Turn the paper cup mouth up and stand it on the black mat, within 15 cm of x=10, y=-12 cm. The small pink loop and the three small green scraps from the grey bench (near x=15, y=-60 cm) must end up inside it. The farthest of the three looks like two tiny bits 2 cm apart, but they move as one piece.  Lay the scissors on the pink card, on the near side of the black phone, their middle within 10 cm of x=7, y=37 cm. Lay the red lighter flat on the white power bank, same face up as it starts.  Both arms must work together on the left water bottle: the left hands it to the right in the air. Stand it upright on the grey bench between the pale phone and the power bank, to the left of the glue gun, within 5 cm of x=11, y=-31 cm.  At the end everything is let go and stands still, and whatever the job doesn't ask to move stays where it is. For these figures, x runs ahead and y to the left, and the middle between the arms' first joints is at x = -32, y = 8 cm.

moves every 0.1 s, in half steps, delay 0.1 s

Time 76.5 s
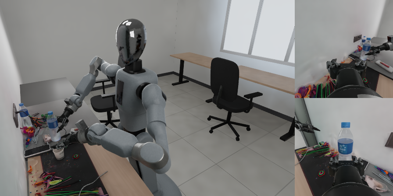C525 R337694524470536412405500532062e400604639 L371670465410537525527500596092e514636395

R494600556505502496490 L501506494
R501582530 L500506496
R499552511 L500504496
R501540507
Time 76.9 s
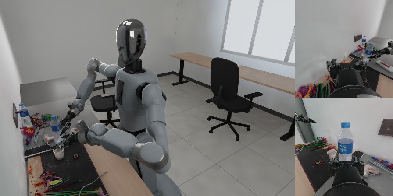C525 R335709533469537412406500534062e395607636 L371671465410537524526500596092e514636395

R500522504500502500533e499514497
R500514504500502500533e505510503
R502510505503500499526
R504512509504500497509
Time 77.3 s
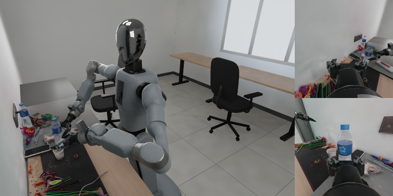C525 R334712533468536412406500534089e394609635 L371671464410537524526500596092e514636395

R503510506
R505510507
R503508506
R502506505
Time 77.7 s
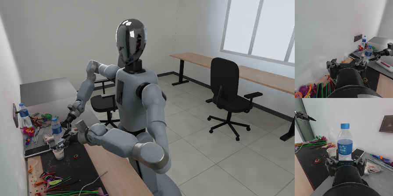C525 R335712533469537413406500534094e394609635 L371671464410537524526500597092e514636395

R500504504
R500502504
hold
hold
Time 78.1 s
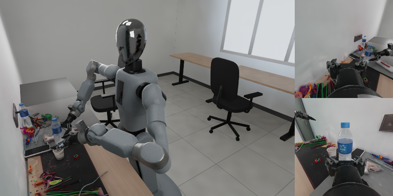C525 R335713534469538413406501534094e394609635 L371671464410537524526500597092e514636395

R508488523
R515476543
R521462569
R529454580
R524462573
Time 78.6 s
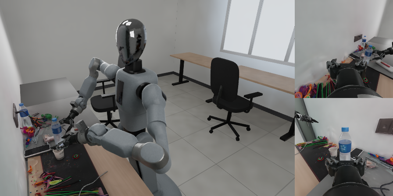C525 R339706546469538413406501534094e401603640 L371671464410537524526500597092e514636395

R519470552
R511482522
R502494508
hold
